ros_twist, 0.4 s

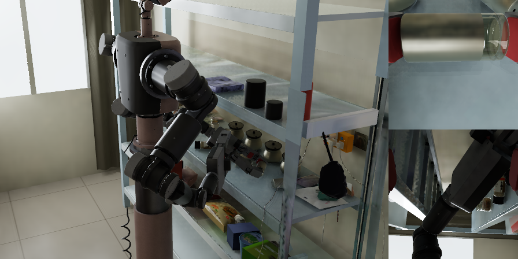R 287 -86 184, 63 78 3, 2 2 -100, 106. L 478 -61 40, 62 -59 -51, -70 -71 -3, 67. Base. Camera -512 -1554 869, 38 86 -34, 91 -41 0

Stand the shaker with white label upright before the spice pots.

right_twist: {linear: {x: -0.002, y: 0.014, z: -0.001}, angular: {x: 0.27, y: 0.18, z: -0.02}}
right_gripper: {position: 0.106}
left_twist: {linear: {x: -0.014, y: 0.008, z: 0.047}, angular: {x: -0.07, y: 0.00, z: 0.03}}
left_gripper: {position: 0.015}
cmd_vel: {linear: {x: 0.000, y: 0.000}, angular: {z: 0.000}}
